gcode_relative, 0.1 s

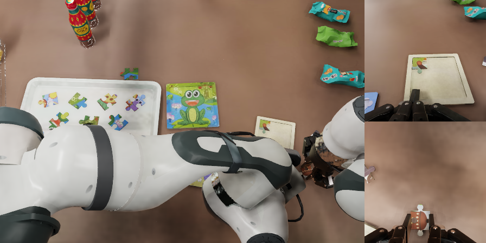R 271 -324 14, 0 0 -100, -96 -28 0, 28. L 324 -201 20, 76 -15 -64, -20 -98 0, 0. Camera 8 -14 861, 42 3 -91, 4 -100 -1

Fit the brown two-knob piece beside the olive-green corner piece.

T1 G91 G1 X6.5 Y3.7 Z6.6 A0.0 B-0.1 C8.8 S0.3
T2 G91 G1 X0.0 Y0.0 Z0.0 A0.0 B0.0 C0.0 S0.3
